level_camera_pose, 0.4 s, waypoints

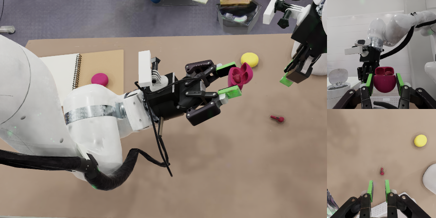R 226 524 486, -25 96 13, 46 0 89, 28. L 96 454 418, 91 -41 -3, -3 0 -100, 49. Camera 694, -6 78 62, 100 8 0
R557631372475596513546500589028 L524613355591459497497500400049

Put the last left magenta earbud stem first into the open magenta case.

R560655375459585533563500578028 L524613355591459497497500400009
